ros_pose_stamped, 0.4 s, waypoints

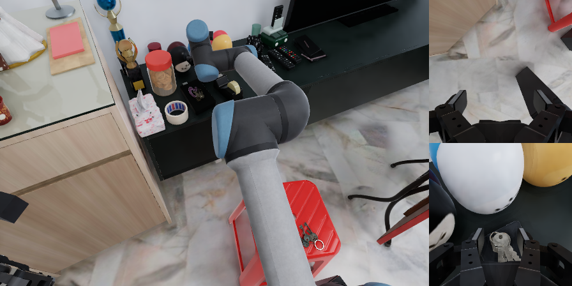R 980 -376 202, 44 -27 -86, -52 -85 1, 43. L 331 248 453, 0 2 -100, -68 -74 -1, 85. Camera 155 8 859, 52 -28 -81, -47 -88 0
right_pose: {position: {x: 0.9802, y: -0.3764, z: 0.2024}, orientation: {x: 0.928, y: -0.260, z: 0.256, w: 0.075}}
right_gripper: {position: 0.0434}
left_pose: {position: {x: 0.3310, y: 0.2480, z: 0.4528}, orientation: {x: -0.932, y: 0.362, z: 0.003, w: 0.009}}
left_gripper: {position: 0.0850}

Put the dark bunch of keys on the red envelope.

right_pose: {position: {x: 0.9738, y: -0.3720, z: 0.2408}, orientation: {x: 0.928, y: -0.259, z: 0.257, w: 0.075}}
right_gripper: {position: 0.0664}
left_pose: {position: {x: 0.3309, y: 0.2480, z: 0.4527}, orientation: {x: -0.932, y: 0.362, z: 0.003, w: 0.009}}
